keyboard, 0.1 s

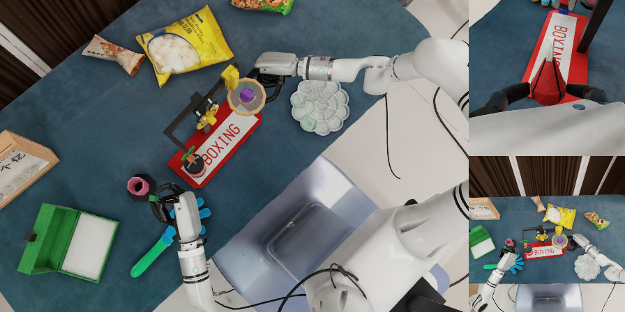R 67 981 351, -44 58 -68, -87 -11 48, 43, tips 0 96 124, -12 134 148, -18 69 92, -34 75 80, -51 77 69. L -183 888 72, -83 42 37, 29 -25 92, 13, tips -3 100 113, 16 116 144, 20 69 88, 37 74 78, 53 77 69. Camera 1052, 1 98 19, 100 -1 0

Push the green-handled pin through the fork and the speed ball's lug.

R> a11 r4 s10 k3 q1 x43 L> d8 r3 w3 k1 e1 j3 x13
